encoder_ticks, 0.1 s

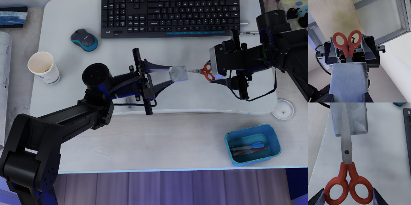R joints 11 109 93 -48 -47 -82, 417 -96 116, 12 77 -63, 95 8 29, 50. L joints -18 112 59 60 61 -163, 398 8 142, 17 -98 5, 93 18 33, 29. Camera 2 1 864, 41 7 -91, -1 -100 -8
2168,3294,3109,1506,1514,1117,50,1843,3325,2716,2733,2743,196,29

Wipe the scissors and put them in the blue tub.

2168,3293,3107,1509,1509,1114,8,1835,3338,2736,2726,2752,196,0
